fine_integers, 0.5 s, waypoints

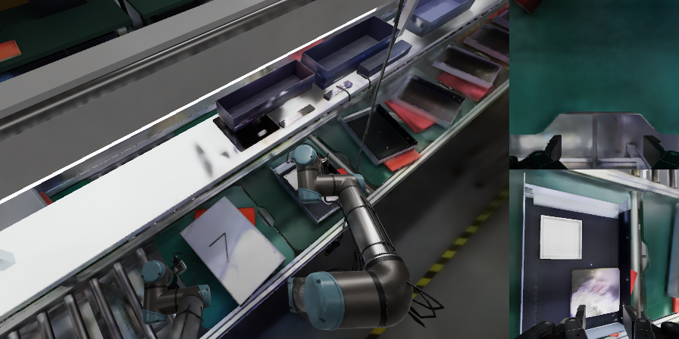R 402 -550 243, -1 -47 -88, -3 -88 47, 44. L 453 203 -6, 0 0 -100, -100 0 0, 87. Camera 99 38 1269, 41 -32 -86, -61 -79 0
40198,-54975,24260,26532,-404,-34,4429,45309,20304,-600,22214,-22196,-51,8746

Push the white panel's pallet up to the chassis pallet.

40234,-54967,24356,26488,-479,-89,4386,45394,24023,8600,22252,-22193,-7,8727
